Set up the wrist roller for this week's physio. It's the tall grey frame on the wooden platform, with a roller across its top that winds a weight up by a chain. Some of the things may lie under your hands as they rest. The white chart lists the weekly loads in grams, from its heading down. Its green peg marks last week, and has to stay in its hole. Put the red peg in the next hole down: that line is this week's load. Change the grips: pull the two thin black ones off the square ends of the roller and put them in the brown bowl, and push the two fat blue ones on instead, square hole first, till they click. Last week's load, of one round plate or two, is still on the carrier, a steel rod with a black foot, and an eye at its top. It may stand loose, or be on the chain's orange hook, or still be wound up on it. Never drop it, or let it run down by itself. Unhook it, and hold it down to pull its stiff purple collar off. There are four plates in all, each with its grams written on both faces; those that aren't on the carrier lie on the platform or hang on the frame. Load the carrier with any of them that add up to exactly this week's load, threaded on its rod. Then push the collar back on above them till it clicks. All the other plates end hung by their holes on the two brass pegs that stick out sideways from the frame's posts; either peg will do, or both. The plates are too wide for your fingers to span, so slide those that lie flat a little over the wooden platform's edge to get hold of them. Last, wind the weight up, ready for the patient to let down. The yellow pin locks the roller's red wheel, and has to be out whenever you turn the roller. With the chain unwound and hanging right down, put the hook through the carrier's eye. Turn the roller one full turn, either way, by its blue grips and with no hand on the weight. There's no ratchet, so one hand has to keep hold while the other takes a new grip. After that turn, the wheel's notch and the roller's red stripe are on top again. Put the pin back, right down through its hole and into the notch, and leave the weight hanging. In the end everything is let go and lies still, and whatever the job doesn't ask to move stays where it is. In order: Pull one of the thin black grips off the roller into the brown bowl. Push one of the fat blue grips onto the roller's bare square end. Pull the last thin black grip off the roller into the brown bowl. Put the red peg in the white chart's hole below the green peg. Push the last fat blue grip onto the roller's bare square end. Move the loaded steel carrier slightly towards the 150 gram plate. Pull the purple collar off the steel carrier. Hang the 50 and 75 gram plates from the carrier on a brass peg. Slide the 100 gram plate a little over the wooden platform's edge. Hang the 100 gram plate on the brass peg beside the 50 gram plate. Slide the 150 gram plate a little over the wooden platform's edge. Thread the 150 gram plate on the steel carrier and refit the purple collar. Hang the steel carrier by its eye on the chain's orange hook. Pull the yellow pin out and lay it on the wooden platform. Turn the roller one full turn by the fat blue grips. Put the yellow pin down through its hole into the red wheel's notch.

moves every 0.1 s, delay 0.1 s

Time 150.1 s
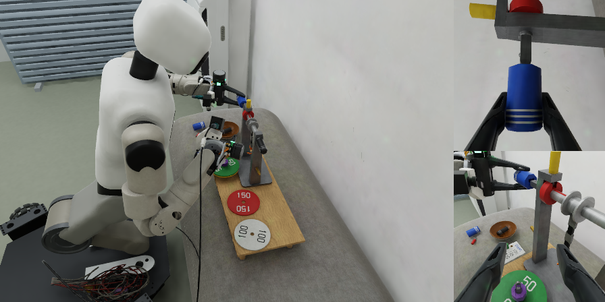C541 R499638430533516593594505466046e455652366 L515638473583505444493600498028e437633498

L501500493
L501501494
L501501494
L501500494501501499500
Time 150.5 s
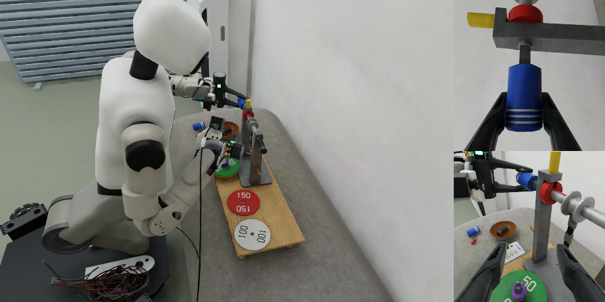C541 R499638430533516593594505466046e455652366 L516638471583504444494600498028e438633497

L500500495
L500501495
L500501495
L500501495
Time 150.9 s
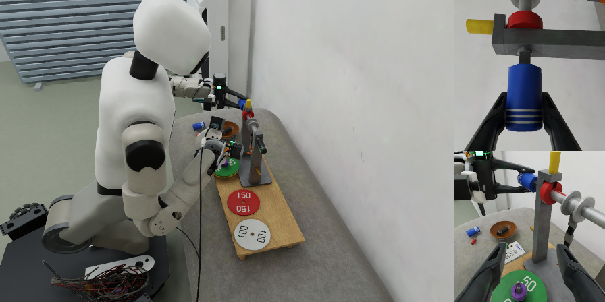C541 R499638430533516593594505466046e455652366 L516638469583504444495600499028e438634496

L500501496
L500501496
L500501495
L500501495
